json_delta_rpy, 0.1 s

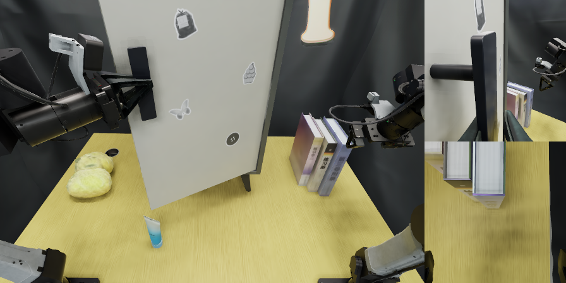R 272 -442 301, 45 1 -89, 0 -100 -1, 98. L 151 122 532, 62 -78 9, -78 -63 1, 16. Camera -248 1 713, 79 -1 -62, 0 -100 1

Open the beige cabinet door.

{"left": {"position": {"x": -7.7, "y": -5.9, "z": 0.1}, "rotation": {"roll": -0.1, "pitch": 0.0, "yaw": 1.2}, "grip": 0.15}}
